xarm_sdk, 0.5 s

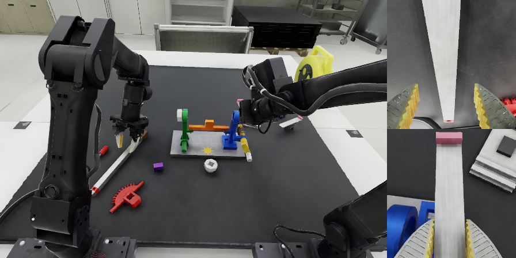R 363 -134 140, 70 10 -71, 15 -99 1, 20. L 302 247 42, -45 17 -87, -36 -93 0, 40. Camera -155 38 522, 76 -1 -65, 2 -100 4
right.set_servo_cartesian([363.3, -133.6, 140.4, 179.6, -44.7, 8.9])
right.set_gripper_position(189)
left.set_servo_cartesian([301.7, 246.6, 41.7, 179.9, 29.0, -21.0])
left.set_gripper_position(385)

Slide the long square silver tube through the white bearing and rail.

right.set_servo_cartesian([363.4, -133.6, 140.4, 179.6, -44.7, 8.9])
right.set_gripper_position(0)
left.set_servo_cartesian([292.7, 251.2, 25.2, 179.8, 29.1, -21.2])
left.set_gripper_position(394)
